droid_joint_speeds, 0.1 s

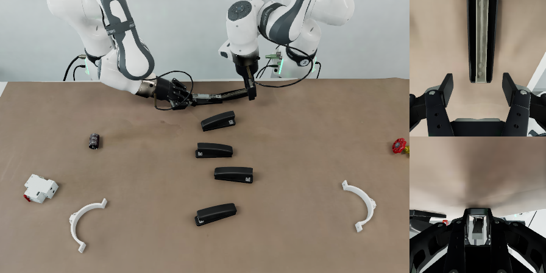R joints 2 1 34 -159 109 130 22, 254 -40 16, -7 84 -53, -100 -8 0, 29. L joints -36 -17 -18 -157 3 131 32, 238 166 43, -3 21 -98, -99 -10 1, 66. Camera 1038 -34 891, -58 3 -81, 3 100 2

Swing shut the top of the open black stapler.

[0.00, 0.00, 0.00, 0.00, 0.00, 0.00, 0.00, 1.00, 0.00, 0.00, 0.01, 0.00, 0.00, 0.00, 0.00, 0.25]
